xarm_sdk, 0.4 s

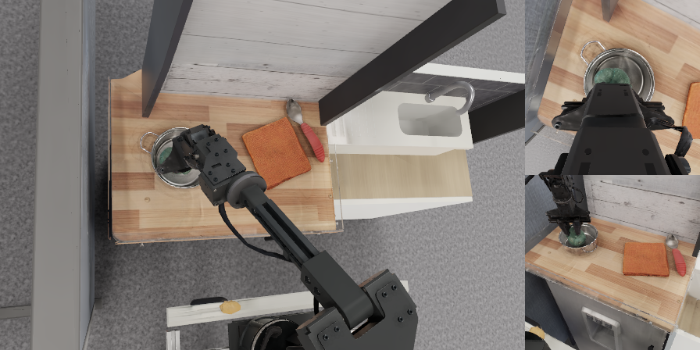R 299 138 54, 16 8 -98, 42 -91 0, 16. Camera 146 251 716, 18 -34 -92, -5 -94 34
arm.set_servo_cartesian([299.1, 137.8, 53.9, -179.9, -10.4, 24.8])
arm.set_gripper_position(270)

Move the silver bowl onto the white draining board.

arm.set_servo_cartesian([301.1, 133.6, 74.7, -179.0, -9.5, 24.1])
arm.set_gripper_position(481)
